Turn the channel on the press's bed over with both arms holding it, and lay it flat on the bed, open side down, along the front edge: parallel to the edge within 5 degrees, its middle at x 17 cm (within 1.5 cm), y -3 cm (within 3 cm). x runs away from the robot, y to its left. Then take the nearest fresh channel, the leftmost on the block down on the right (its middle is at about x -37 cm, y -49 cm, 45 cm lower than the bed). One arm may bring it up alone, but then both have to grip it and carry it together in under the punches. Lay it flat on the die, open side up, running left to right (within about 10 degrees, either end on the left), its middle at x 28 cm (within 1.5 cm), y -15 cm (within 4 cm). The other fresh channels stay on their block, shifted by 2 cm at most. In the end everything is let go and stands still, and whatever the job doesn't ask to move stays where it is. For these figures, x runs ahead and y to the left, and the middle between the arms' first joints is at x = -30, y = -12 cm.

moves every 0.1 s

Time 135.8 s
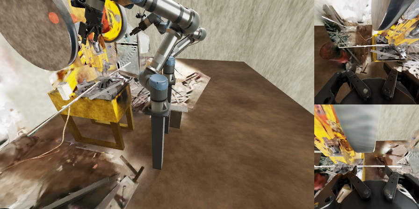C535 R436532584418554516519500598087 L407530435453588511522499598088

R498504497501498499500
R493515488503494496500
R487531475505487491500
R482548462507480487500
R482562453508474485500
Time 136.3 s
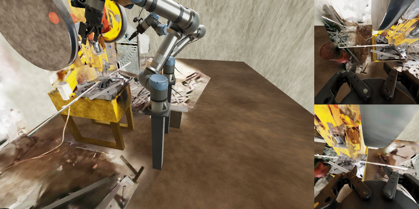C535 R431544575422563506501493600087 L407530435453588511522499598088

R485573446508469484500
R492579443508465483500
R499581443506463484500
R508578446504463486500
R515573450501464488500
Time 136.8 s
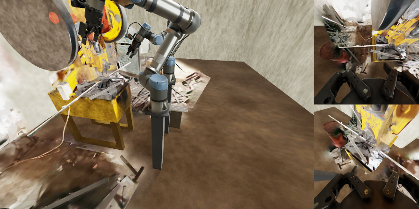C535 R431578550445580475447489584087 L407530435453588511522499598088

R521564454498466490500
R523554461496470493500
R523541468495475495500
R519530477496481497500
R513517486498488498500
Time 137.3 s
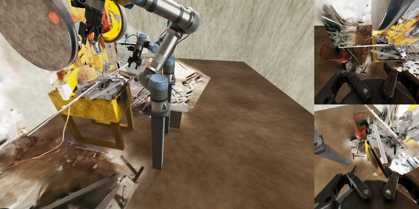C535 R440599534468582453417499556087 L407530435453588511522499598088

R506508494499495499500
R501501499
hold
hold
hold
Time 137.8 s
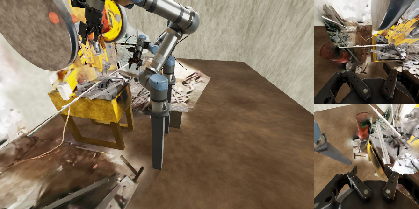C535 R441600534470582452416500554087 L407530435454588511522499598088

L498503500501501499500
L493510501503503497500
L486522503507505494500
L480534505512508491500
L475544507516510488500
L472553509521512486500
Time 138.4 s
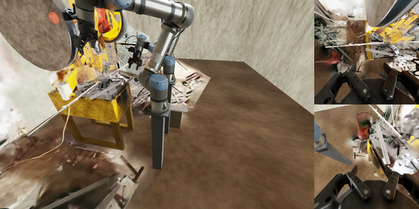C535 R441600534469582452416500554087 L400543436467589530531481593088

L470559512524512485500
L471563515528512485500
L471566516530510486500
L472567517532508486500
L473568517533505487500
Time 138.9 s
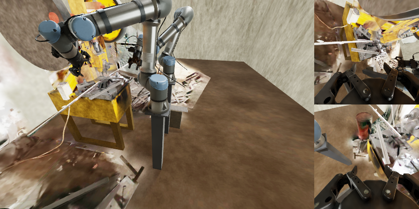C535 R441600534469582452416500554087 L387572443493570571535436568088

L476568518534502487500
L477567517534498488500
L479565516532495488500
L481565514529493489500
L484563512526491489500
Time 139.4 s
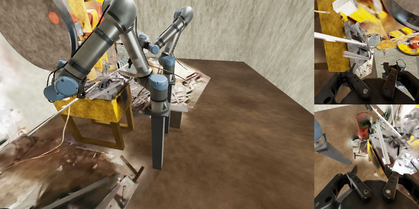C535 R441600534469582452416500554087 L377602451497528596519406528088

L486561511523490489500
L489556510520489490500
L492550509516490491500
L495542507512491492500
L497532506509494493500
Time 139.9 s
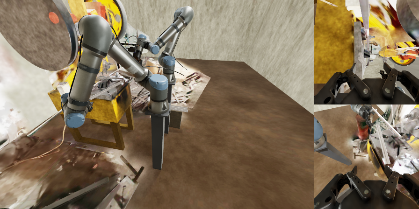C535 R441600534469582452416500554087 L373624455484503599502400503088

L498520503505496496500
L499509501502498499500
L500503500
hold
hold
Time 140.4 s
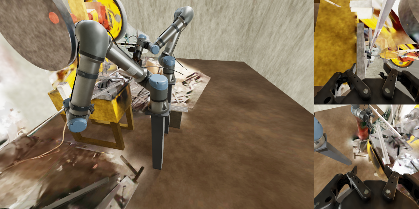C535 R441600534469582452416500554087 L373628455482500598500400500088

hold
R500500500500500500460 L500504505500501499460
R500500500500500500460 L500507510500502499460
R500500500500500500460 L500506510500502500460
R500500500500500500477 L499505510500502500464
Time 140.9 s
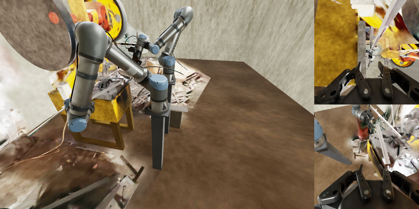C535 R441600534469582452416500554050 L373630458484500599500400500053

R500500500500500500492 L499505512500501500478
L499505511500501500490
L499504511
L499503513
L499502512500501500500
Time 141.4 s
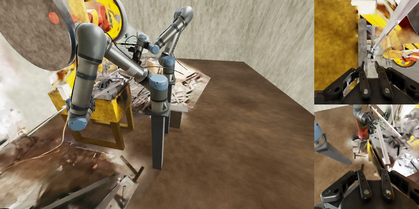C535 R441600534469582452416500554046 L372631463485500599500400500037

L499501510
L499500508
L499500509
L499500506
L500500503500500500464
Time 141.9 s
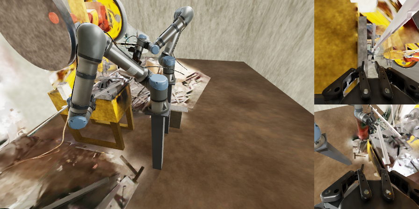C535 R441600534469582452416500554046 L372632466485500599500400500036

L500500501500500500464
L500500501500500500464
L500500501500500500479
L500500501500500500488
L500500500500500500488
L500500500500500500488
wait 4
R499503500499500501500 L499499498
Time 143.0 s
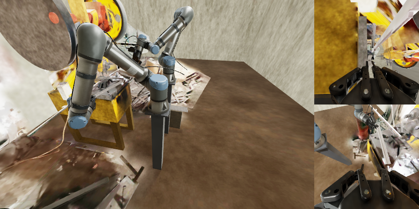C535 R441600534469582451416500554046 L372632467485500599500400500013

R497506499498499502500 L498498496
R495511499496498503500 L502496492
R493513499495498503500 L506494490
R493515500494498503500 L511494490
R493514500494498503500 L513495492
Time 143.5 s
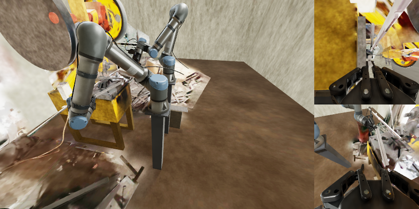C535 R438605533467577445414500551046 L374630464485500599500400500013

R496510500496499502500 L510497494
R496509500496499502500 L510496495
R496510499496499502500 L511496494
R496510500496498502500 L510496495
R496510499496499502500 L510496495
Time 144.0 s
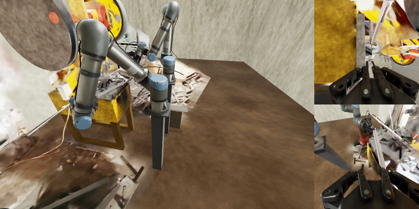C535 R436609533466572440413500550046 L379629461485500599500400500013

R495509500496499502500 L510496495
R496510499496499502500 L510496495
R496508500497498502500 L509497495
R496508500497498502500 L509497495
R495509500497499502500 L510497495
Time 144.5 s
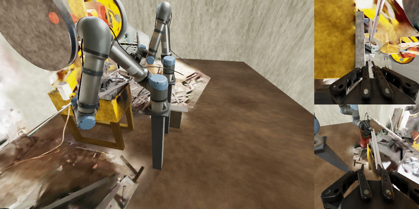C535 R434613533465567435412501548046 L384628459485500599500400500013

R497506500497499502500 L506498496500499500490
R497505499498499502500 L506498497
R498505500498499501500 L506497496
R497506499497499501500 L507497496
R497505500497500501500 L506497496
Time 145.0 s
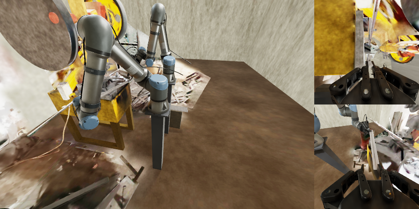C535 R432616533464564432412501547046 L387627458484500599500400500013

R497505500498499502500 L505498497
R497504500499500501500 L505498498
R498504500498499501500 L504498498
R498503499 L504498498
R498504500 L504498497
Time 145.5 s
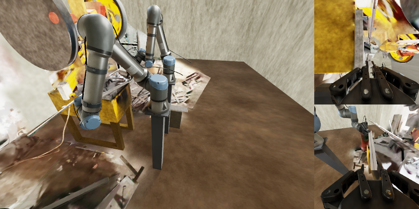C535 R431617533464561430411501546046 L389626457484500599500400500013

R498503500499500501500 L504499498
R499503500 L503499498
R499502500498499501500 L502499498
R499502499 L502498498
R499502500 L502498498
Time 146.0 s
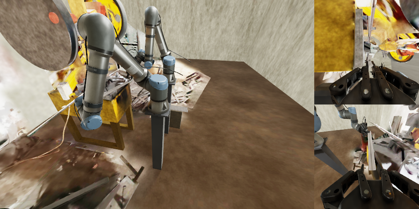C535 R431619533464560428411501545046 L390626457484500599500400500013

R499502499 L503499499
R499502500499500501500 L503499498
R499502500 L503499498
R499502500 L502498498
R499502499499500501500 L502499499
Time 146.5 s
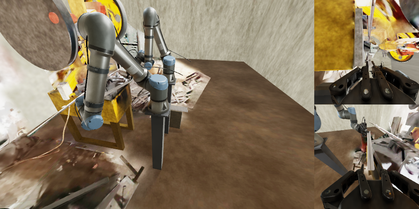C535 R430619533463559428411500545046 L391625456484500599500400500013

R499502499 L502499499
R499503500 L502499498
R499502500499499500500 L502499498
L501499499
hold
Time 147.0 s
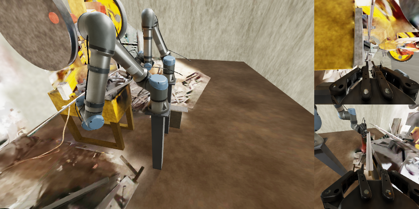C535 R430620532463557427410500545046 L392625456484500599500400500013

hold
hold
R500505498
R499509496
R499509495499501500500
R498508495
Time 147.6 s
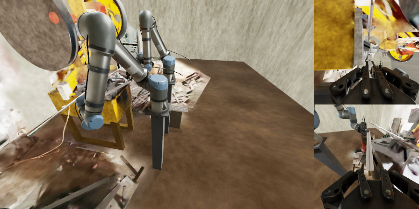C535 R429623531463557427411500545046 L392625456484500599500400500013

R498507495
R499509495499500501500
R499506497
R499506497
R498504496
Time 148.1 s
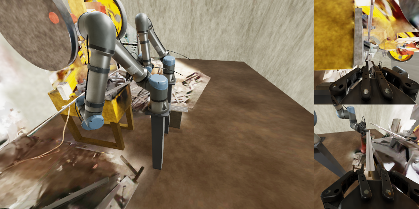C535 R429626530462556426411500545046 L392625456484500599500400500013

R498505495
R498505496
R499504496
R499504497
R499503497
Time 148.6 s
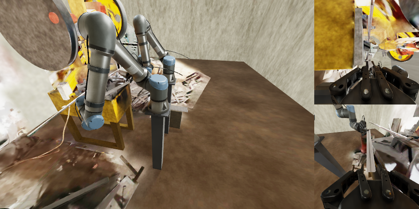C535 R428628528462556426411500545046 L392625456484500599500400500012

R498503497
R498502497
R498502497
R499502497
R499502497
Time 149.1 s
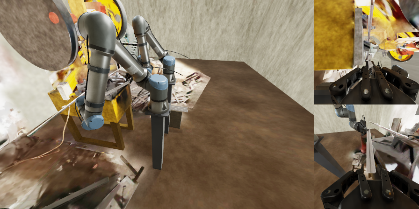C535 R428629527462556426411500545046 L392625456484500599500400500012

R499502498
R499502498
R499502498
R499501498
R499501498
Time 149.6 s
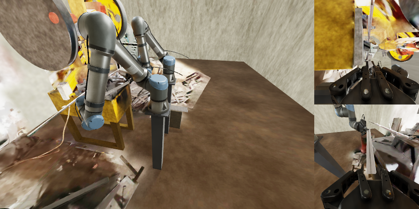C535 R427629526462556426411500545046 L392625456484500599500400500012

R499501498
R499502497
R498502497
R499502497
R499501499499500500460
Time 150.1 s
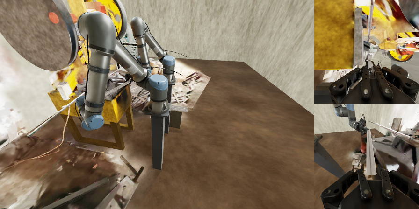C535 R427630525462556426411500545045 L392625456484500599500400500012

R500500500499500500460
R500500500499500500460
R500500500500500500470
R500500500500500500470
R500500500500500500470
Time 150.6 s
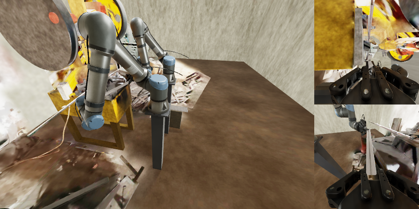C535 R427630525462555426411500546030 L392625456484500599500400500012

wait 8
R499494500499499500490 L501500499502501499490
R498488500498498501490 L502499498503503499490
R497483500498498502490 L503499498505505498490
R496483501498498502490 L503499499505506499490
R496483501498498502490 L503500499505506498490
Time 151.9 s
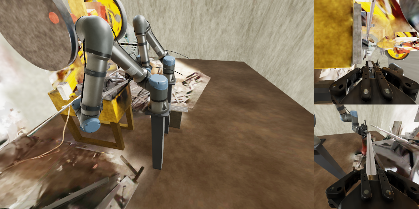C535 R426625525463553423410500543030 L393625455490495599498400494013

R496483501498498501490 L504500499505506499490
R496483500498498502490 L504500499505506498490
R496482501498498501490 L504499499505506499490
R496483501498498502490 L504499500504505498490
R496483500498498501490 L504499500504505499490
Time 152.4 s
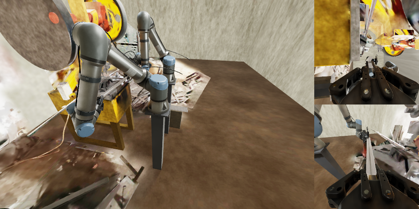C535 R424617525465549420408500540030 L395624455498488599495401488013

R496484500498498502490 L503500500505505499490
R496483499497498501490 L504500500506506500490
R496483500497498502490 L504500500506506499490
R496483499497498501490 L504499500505506499490
R496483500498497502490 L504499500504505499490
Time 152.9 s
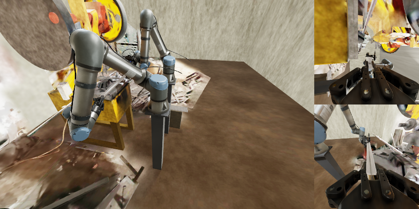C535 R423610525467545417407500537030 L396624455507480598493402480013

R496483499498498501490 L504499500505505500490
R496483499498498501490 L505500501505505500490
R496483499498498501490 L504500501506506500490
R495483499498497501490 L505499501505506500490
R495482498497497501490 L504499501506506500490
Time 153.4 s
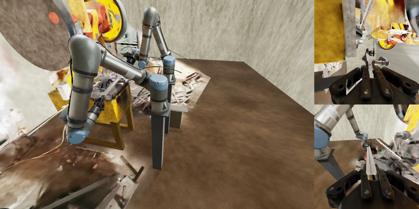C535 R421603525469542415406500534030 L398623455515472595491404473013

R496483498497498501490 L504499501505505500490
R496483498497498501490 L504499501505505500490
R496484498 L505499501505505500490
R495483498498498501490 L505499501506505500490
R496483498497498501490 L505499502506505500490
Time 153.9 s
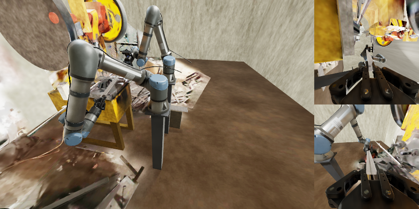C535 R419596524471539412405500531030 L400622455522465591490406466013

R497488498498498501490 L503499501504504500490
R499494499496504489490 L502500501499506489490
R500499500494509479490 L501501501494509478490
R500499500489516462490 L500501501489516462490
R500499500487519455490 L500501501487519454490
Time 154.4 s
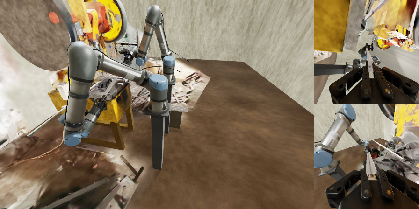C535 R419594523472539412414531541030 L400622455524463590457413475013

R500499500485522447490 L500500500485522447490
R500500500485522446490 L501500500485522446490
R500500500484522445490 L501500500485523445490
R500499500485523446490 L501500500485523446490
R500499500485523446490 L500500501485523446490
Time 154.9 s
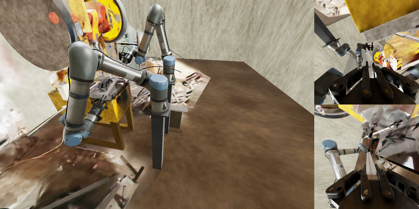C535 R419594523476541412486588545030 L400622455524462590404476515013

R500499500485523446490 L500501500485523446490
R500499500484523446490 L500501500485523445490
R500499500484523446490 L501501500484523445490
R500499500484522446490 L501500500484522445490
R499500500484522446490 L501500500484522446490
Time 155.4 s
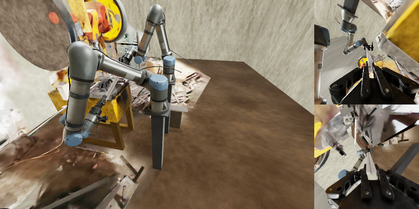C535 R419594523479540411570570514030 L400622455524463590432560543013

R500499500484522446490 L500500500485522446490
R500500500485523445490 L500500500485523446490
R500499500487520451490 L500500500487520452490
R500500500488518457490 L500500500488518458490
R501506501494511476490 L498501500491511477490
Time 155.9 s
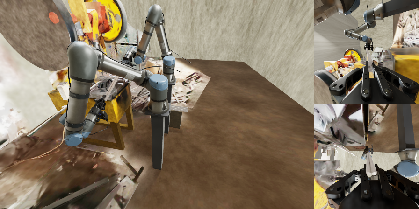C535 R419594523480537409598501479030 L400622455524463590506593537013

R503512502499506490490 L497502500493506491490
R504517503503502501490 L495502500495503502490
R504517502503502501490 L495502500495503502490
R503512501 L496502500497502501490
R503511500502502499490 L497502500497502502490
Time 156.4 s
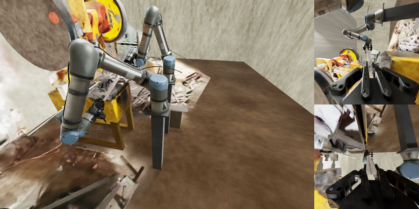C535 R420600524477540411597499474030 L399623455528469591510595529013

R503513500502502499490 L497502500497502502490
R504517501503503499490 L496502500495503502490
R504517501503502500490 L496502500495502502490
R504517501503503499490 L496502500495503502490
R504517501502502499490 L496502500495503502490
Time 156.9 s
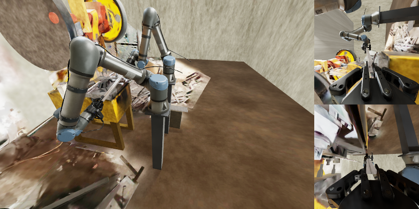C535 R422607525474544414595499470030 L397624455532476592508597522013

R504517501502503499490 L496502500495503502490
R504516500502502500490 L496502501495502502490
R503516500503503500490 L496502501496502502490
R503517500503502499490 L496502501496503502490
R504517500503503499490 L496502501496503502490
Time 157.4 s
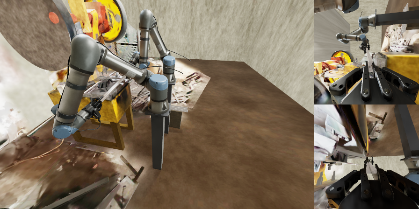C535 R423614525471547417594500466030 L395625455536483592506599515013

R504516500502502499490 L496502501495503502490
R504515500502502499490 L497501501495502502490
R502513500502502499490 L497501501496502502490
R503512499 L497501501497502502490
R502511499502502499490 L497502501497502501490
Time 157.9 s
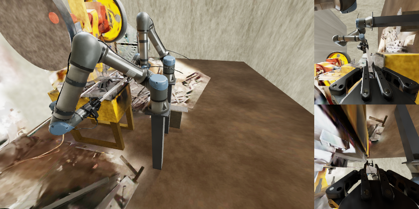C535 R424620525468550419593500463030 L394626455539490591504600509013

R502510499 L498501501497502501490
R502509500 L498501501497502501490
R502508500501501500490 L499500502
R502507500 L499501502498501501490
R501506499501502499490 L499501501
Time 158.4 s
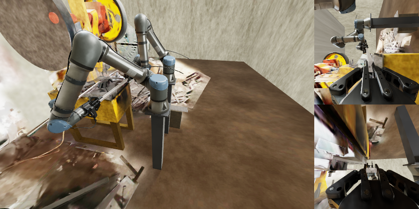C535 R425624525467552421592500462030 L393627455541494591502600506013

R501506499 L499501501498501501490
R501506499 L499500501
R501505500501500500490 L499500501498501501490
R501504500
R501503499 L499500501499501501490
